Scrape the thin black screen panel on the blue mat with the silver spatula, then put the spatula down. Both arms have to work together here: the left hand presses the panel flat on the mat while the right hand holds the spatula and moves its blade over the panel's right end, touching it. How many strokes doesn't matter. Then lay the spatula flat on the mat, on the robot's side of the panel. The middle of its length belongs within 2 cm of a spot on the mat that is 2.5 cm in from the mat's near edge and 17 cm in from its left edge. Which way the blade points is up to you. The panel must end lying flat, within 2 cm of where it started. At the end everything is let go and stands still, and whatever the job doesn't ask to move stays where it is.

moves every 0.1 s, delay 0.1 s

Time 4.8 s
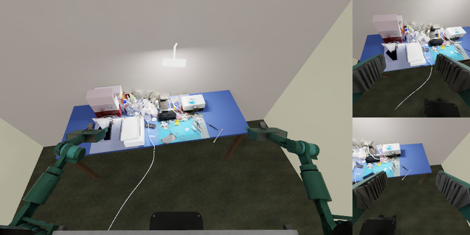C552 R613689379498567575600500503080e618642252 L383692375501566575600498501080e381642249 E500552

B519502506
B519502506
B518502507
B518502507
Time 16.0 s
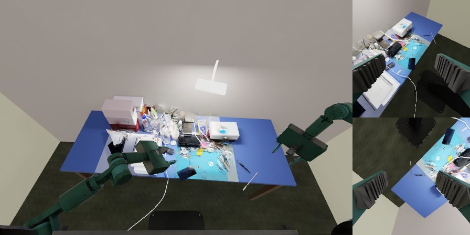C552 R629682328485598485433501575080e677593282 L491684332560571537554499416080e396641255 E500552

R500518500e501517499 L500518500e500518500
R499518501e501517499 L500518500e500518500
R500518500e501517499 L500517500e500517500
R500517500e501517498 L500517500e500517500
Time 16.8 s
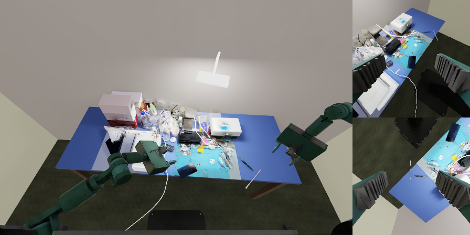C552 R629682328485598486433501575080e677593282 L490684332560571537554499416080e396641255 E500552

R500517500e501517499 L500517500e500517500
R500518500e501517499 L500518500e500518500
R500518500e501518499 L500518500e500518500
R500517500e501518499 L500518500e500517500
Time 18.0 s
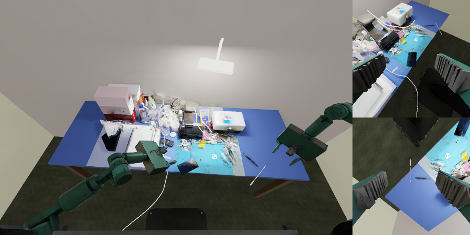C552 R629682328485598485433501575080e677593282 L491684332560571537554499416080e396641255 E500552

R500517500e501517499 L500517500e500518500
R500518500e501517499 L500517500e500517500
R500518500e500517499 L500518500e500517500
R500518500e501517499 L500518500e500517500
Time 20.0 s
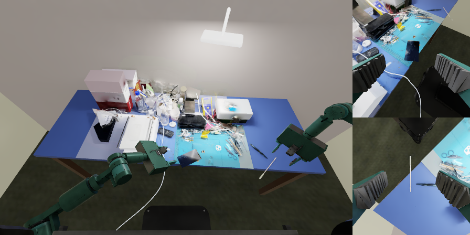C552 R629682328485598486434501575080e677593282 L491684332560571537554499416080e396641255 E500552

R500518500e501517499 L500517500e500518500
R500517500e500517499 L500517500e500517500
R500517500e500517499 L500517500e500517500
R500512500e501511499 L500512500e500512500
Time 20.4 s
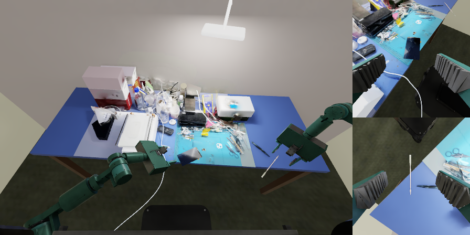C552 R629682328485598486434501575080e677593282 L491684332560571537554499416080e396640255 E500552

R500506500e501506499 L500506500e500506500
R499503500e501503499 L500503500e500504500
R499503500e501503499 L500503500e500505500
R500503500e502503499 L500503500e500506500
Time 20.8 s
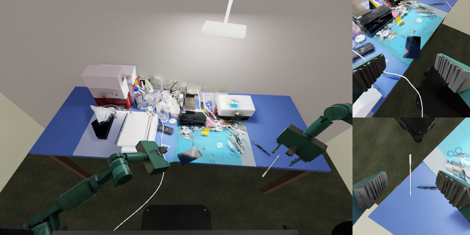C552 R629683328485598485434501575080e676593282 L491685332560571537554499416080e396641255 E500552

R500503500e501503499 L500504499e500504500
R500502500e501503499 L500503500e500503500
R500503500e501503499 L500503500e500504500
R500503500e502503499 L500503500e500505500
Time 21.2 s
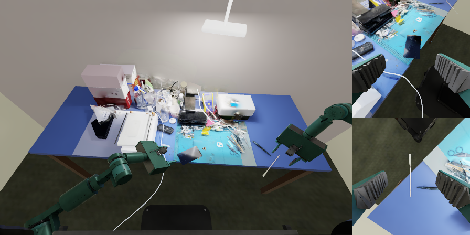C552 R629683328485598486434501575080e676594282 L491685332560571537554499416080e396641255 E500552

R500503500e502503500 L500503500e500506500
R500504500e501504499 L500503500e500505500
R500503501e501503499 L500502500e500504500
R500503500e501503499 L500503500e500505500
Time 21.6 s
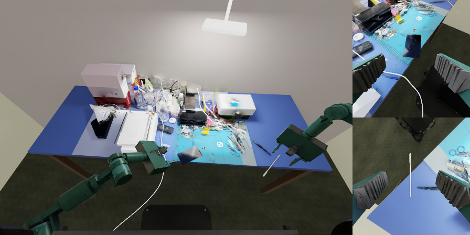C552 R629683328485598485434501575080e677594282 L491685332560571537554499416080e396641255 E500552

R500502500e502503499 L500503500e500506500
R499504499e501503499 L500504500e500504500
R499502500e501502499 Le500502500
Re501501499 Le500502500
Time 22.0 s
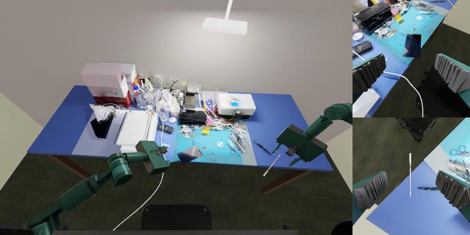C552 R629683328485598485433501575080e676594282 L491685332560571537554499416080e396641255 E500552

Re502500499 Le500502500
Re502500499 Le500502500
Re502501499 Le500502500
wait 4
R503505502501500500460 L501502501500500500460
R506509504502500499460 L503504502500500500460
R511517506503500496460 L507509505500500500460
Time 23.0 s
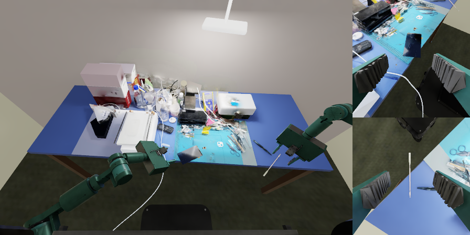C552 R630684329485598486433500575065e676594281 L491686332560571537554499416065e397641255 E500552

R514525509504500495463 L511512508500501500460
R514529509505500495474 L514513508500501500460e506498515
R513530509505500495486 L514515509500500500464
R510529507505500495495 L514516510500500500475
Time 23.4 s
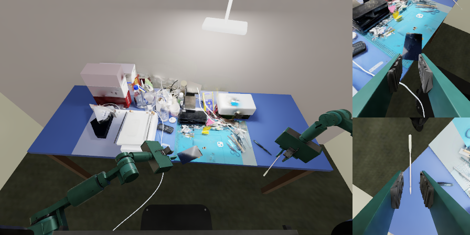C552 R636695333492599493434500575026e674599280 L496691335560571537553499415020e400640259 E500552

R508529505504500495500 L515515509500501499486
R505526503503500497500 L514513508
R503523502503500498500 L512512508
R502518502 L510509506e505496513
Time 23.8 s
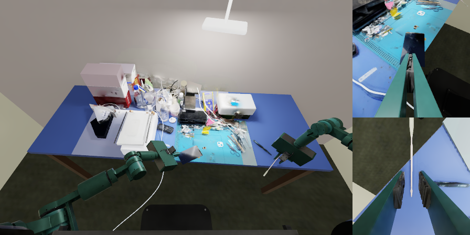C552 R639706335498600499434499575023e671605278 L501698339561571536553498415000e404639264 E500552

R501515500 L508507505e501497513
R499510500 L505505504
R499506500 L502503502
R500503501 L501502500
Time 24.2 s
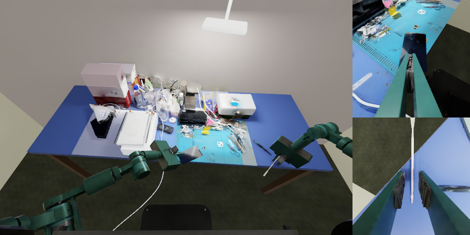C552 R640712335499600500434499575022e668608277 L504700341561570536552499415000e406637268 E500552

hold
hold
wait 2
R500502500
R499503500
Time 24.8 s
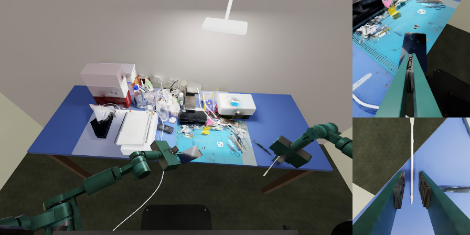C552 R640712335499600500434499575022e668609277 L504701341561570536552499415000e406637268 E500552

R499503501
R500505500
R500505500
R499505500
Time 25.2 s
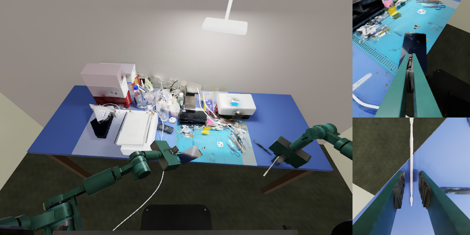C552 R639714335499600500434499575022e667609277 L504701341561570536552499415000e406637268 E500552

R499504500
R500504500
R500500500
R500500500
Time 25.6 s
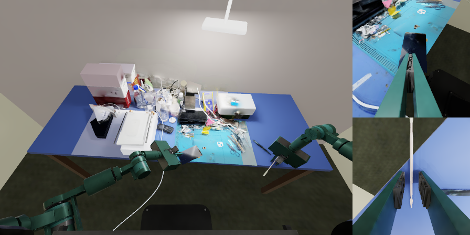C552 R639714336499600500433499575022e666610278 L504701341561570536552499415000e406637268 E500552

hold
R500500500
R500499500
hold
R500501500
R500502500
R500501500500500500478
R499501500500500500478
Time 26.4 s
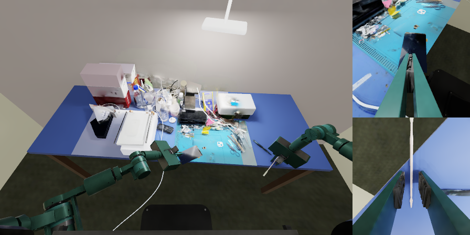C552 R639714336499600500433499574018e667610277 L504701341561570536552499415000e406637268 E500552

R499501500500500500487
R500500500
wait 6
R499497501 L500500501
R498494501 L501500501
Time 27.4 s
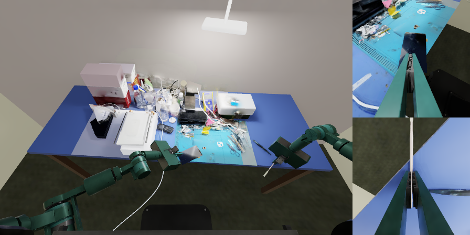C552 R640714335499600500433499574003e667610277 L504701341561570536552499415000e406637268 E500552

R493488503 L502501501
R488484506 L502502501
R479483509500502499498 L503503502
R472482510500505498498 L504503502e500498509
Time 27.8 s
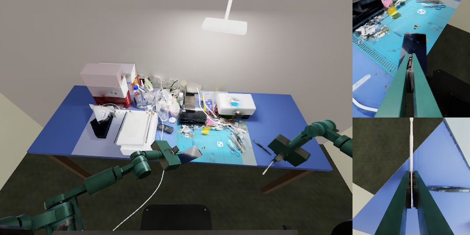C552 R636708337500600500434500575003e666609279 L505701341561570536552499415000e407637268 E500552

R464482511501509497498 L505503502e500497511
R459484511502512496498 L505503503
R454486511502513496498 L505504503
R451487511502514496498 L505504503
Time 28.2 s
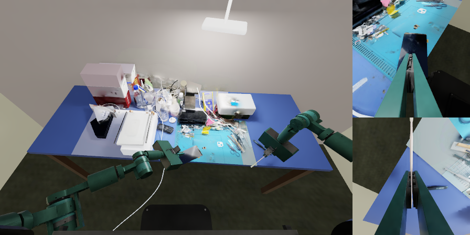C552 R618700341506600501450502587003e655615287 L507703342561570536552499415000e408636271 E500552

R448489511502515495498 L505505503
R447491510502515495498 L505505502
R445494510502515496498 L504505502
R445495509501515496498 L504505502e502497509
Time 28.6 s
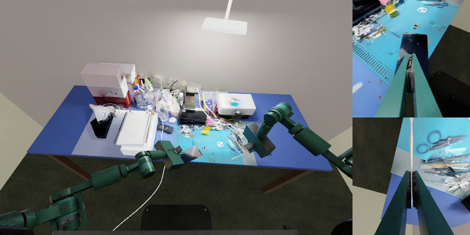C552 R598697345513599502469502595003e636622294 L509705343561570536552499415000e410635272 E500552

R445496509501514496498 L503505502e500497510
R445498509502514495498 L502504502
R449500507502512496498 L502504501
R452502506501511497498 L502504501
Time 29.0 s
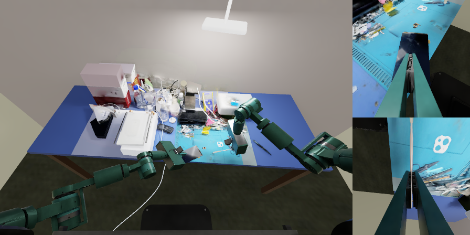C552 R576696348521598500492502600003e611624300 L510707344561570536552499415000e411634275 E500552

R459504506501510497498 L502504501
R463505506501508497498 L501504501
R469507507500504499498 L500503500
R473509509 L500502500e498498507
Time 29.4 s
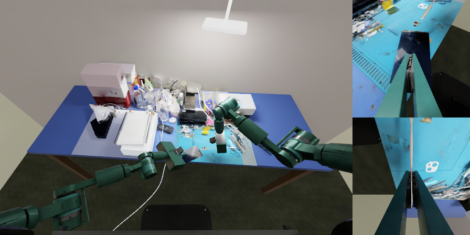C552 R557698350525597497506501600003e589619304 L511708344561570536553498415000e412634275 E500552

R483511508 L501502501e498498508
R488511505 L500502501
R493508502
R497505501 L500501501
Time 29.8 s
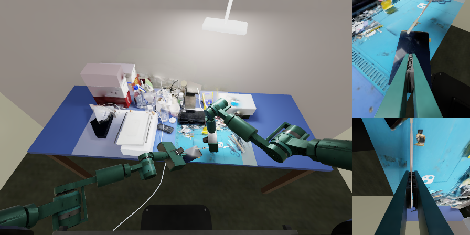C552 R552703353525597498507501600003e582615306 L511709344561570536552498415000e411633277 E500552

R500503500
R500501500
R500500500
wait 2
L499502500
L498503500
